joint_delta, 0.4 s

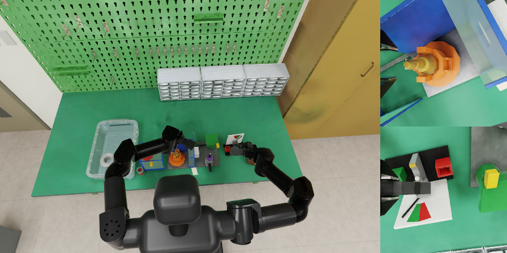R joints -24 -75 53 -101 0 23 21, 506 -424 141, 63 6 -77, 77 -15 62, 19. L joints -81 12 -105 -76 -1 41 -74, 523 42 166, 7 15 -99, -90 43 0, 34. Camera -109 -39 1425, 53 -3 -85, -8 -100 -1

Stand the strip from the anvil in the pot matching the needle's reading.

R394527569646895200555485 L500500500500500500500501
